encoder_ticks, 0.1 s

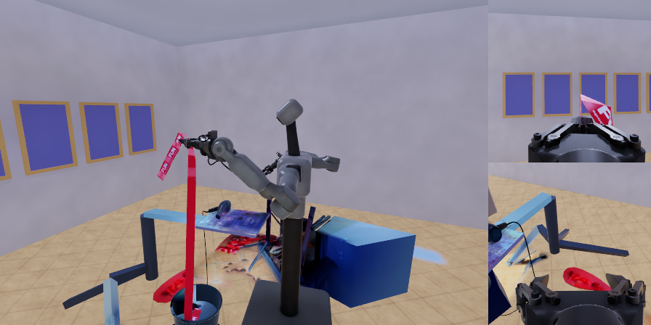R joints 42 -55 -65 123 55 -32 -51, 297 -464 191, 77 29 -57, 35 -94 1, 89. L joints 64 -7 -75 -96 -83 38 21, 532 454 588, 93 -35 8, -35 -93 0, 2. Camera -98 1584 738, 25 -95 -21, -97 -26 0
2525,1424,1305,3445,2676,1681,1473,89,2772,1963,1195,957,1105,2478,2283,2

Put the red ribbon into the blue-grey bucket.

2525,1424,1305,3445,2676,1681,1473,89,2799,1901,1187,922,1171,2496,2312,0
